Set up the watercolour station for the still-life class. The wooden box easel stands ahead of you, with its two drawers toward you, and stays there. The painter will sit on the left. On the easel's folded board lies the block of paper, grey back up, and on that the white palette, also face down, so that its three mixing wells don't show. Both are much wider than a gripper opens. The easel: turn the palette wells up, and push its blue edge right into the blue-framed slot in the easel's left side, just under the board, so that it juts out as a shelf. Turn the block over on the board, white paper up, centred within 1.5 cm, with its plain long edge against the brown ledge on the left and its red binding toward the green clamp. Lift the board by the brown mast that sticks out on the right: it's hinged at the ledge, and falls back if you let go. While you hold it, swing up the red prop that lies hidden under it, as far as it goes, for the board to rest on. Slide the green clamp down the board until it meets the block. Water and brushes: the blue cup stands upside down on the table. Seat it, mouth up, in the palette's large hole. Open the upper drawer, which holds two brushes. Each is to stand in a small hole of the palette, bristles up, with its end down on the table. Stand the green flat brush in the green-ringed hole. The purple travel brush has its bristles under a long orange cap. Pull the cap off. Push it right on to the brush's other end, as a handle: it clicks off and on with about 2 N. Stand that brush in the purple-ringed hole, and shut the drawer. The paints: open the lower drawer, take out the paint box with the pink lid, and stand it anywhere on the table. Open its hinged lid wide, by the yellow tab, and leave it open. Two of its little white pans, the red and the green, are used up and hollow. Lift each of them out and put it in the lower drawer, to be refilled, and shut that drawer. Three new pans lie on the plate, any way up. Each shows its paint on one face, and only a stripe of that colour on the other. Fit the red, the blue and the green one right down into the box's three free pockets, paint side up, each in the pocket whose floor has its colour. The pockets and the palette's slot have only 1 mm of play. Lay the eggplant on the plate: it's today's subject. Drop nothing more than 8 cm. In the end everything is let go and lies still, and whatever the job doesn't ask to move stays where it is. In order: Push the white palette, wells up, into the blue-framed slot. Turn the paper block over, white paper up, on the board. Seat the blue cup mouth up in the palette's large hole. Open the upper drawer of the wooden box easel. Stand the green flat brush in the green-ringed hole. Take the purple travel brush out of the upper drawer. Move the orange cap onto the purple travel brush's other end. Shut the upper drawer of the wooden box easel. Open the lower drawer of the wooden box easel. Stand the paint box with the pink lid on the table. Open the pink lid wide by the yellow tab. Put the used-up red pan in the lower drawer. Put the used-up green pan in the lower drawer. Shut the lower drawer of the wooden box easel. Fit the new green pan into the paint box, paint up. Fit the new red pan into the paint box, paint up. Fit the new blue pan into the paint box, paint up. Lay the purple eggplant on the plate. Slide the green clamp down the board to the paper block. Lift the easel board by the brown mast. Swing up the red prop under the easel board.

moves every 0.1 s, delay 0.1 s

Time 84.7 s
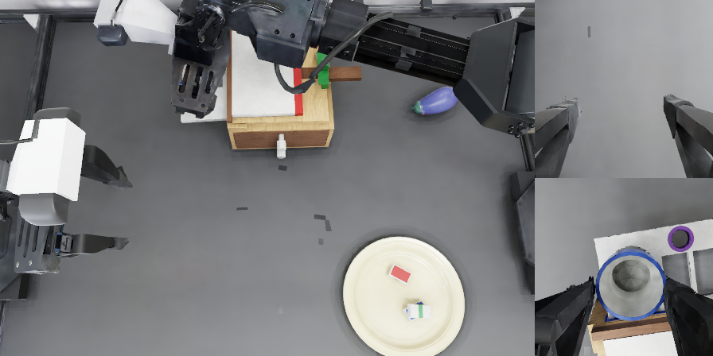C572 R468639323472596506516498599047 L455620275557582501501500400059

R503515500499500497500
R504515500499500497500
R504514500499500497500
R503511499
R503508500500500500500
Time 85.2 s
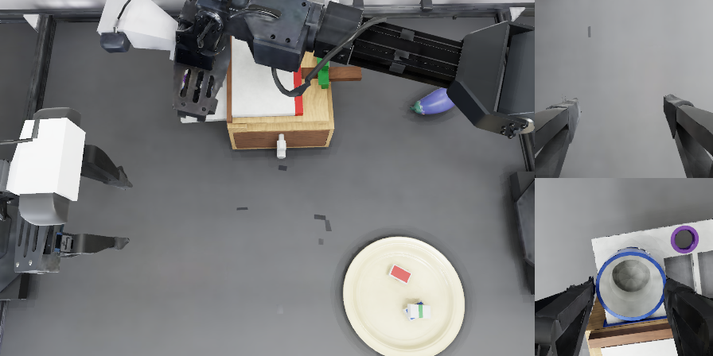C572 R468642324474596505516499599047 L455620276557582501501500400059

R503511500
R502510500
R501507500
R500507500501500501500
R502506500
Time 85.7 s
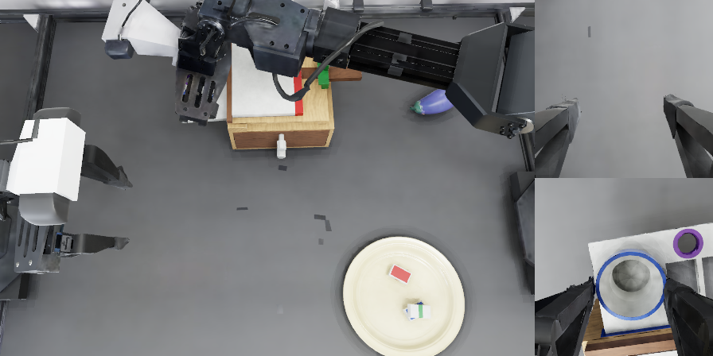C572 R468646324473596506516499599047 L455620276557582501501500400059

R502503500
hold
hold
hold
hold
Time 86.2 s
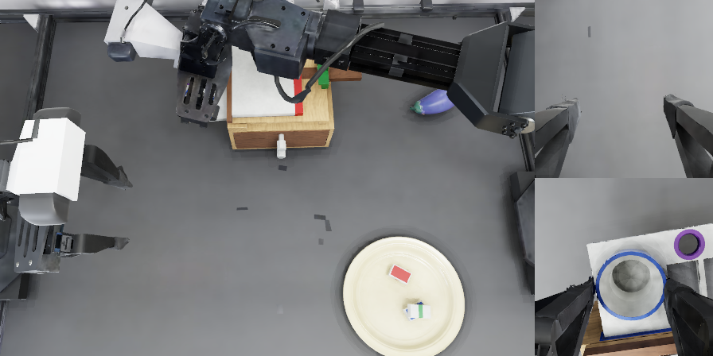C572 R468647324472596506516499599047 L455620276557582501501500400059

R501502499
R501501500500500499514
R501501500500500499511
R501501500500500499507
hold
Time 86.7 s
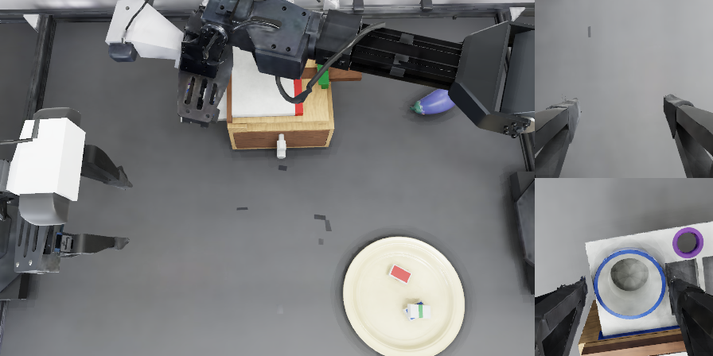C572 R469647324473596506516498599058 L455620276557582501501500400059

hold
hold
hold
hold
hold
hold
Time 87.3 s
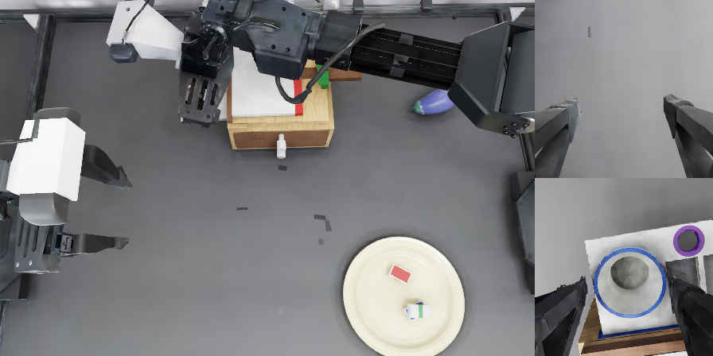C572 R469647324474596506516498599058 L455620276557582501501500400059

hold
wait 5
R498478499500500501500
R497457499500500502500
R505458494501507499500
R514468489501515496500
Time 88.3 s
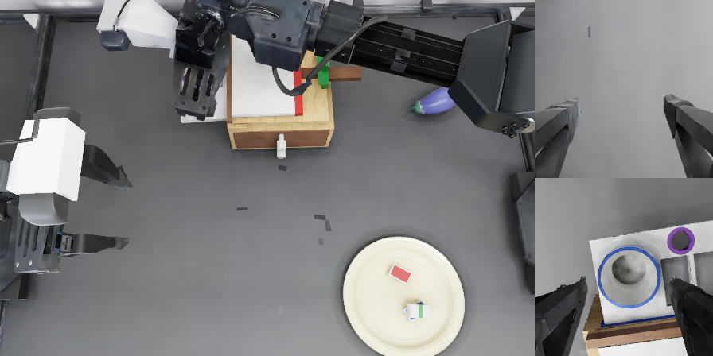C572 R469639324474596507519498598058 L455620276557582501501500400059

R517479485502519496500
R516483481503520497500
R516491481504520497495
R516494482505520497495
R517494483506520498493
